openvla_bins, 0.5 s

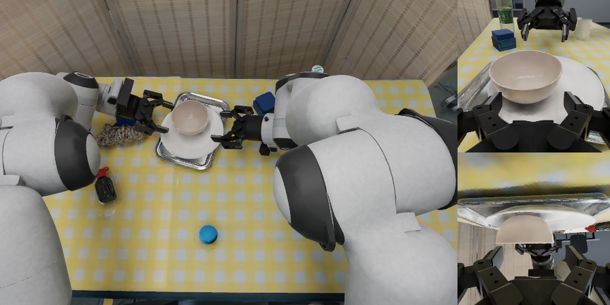R -32 -82 921, -89 -9 45, -30 86 -42, 80. L -193 -110 964, 91 26 31, -12 90 -41, 80. Camera 898, 0 -40 -92

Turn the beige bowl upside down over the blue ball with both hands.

116 125 138 128 124 131 240 128 128 129 128 128 128 239
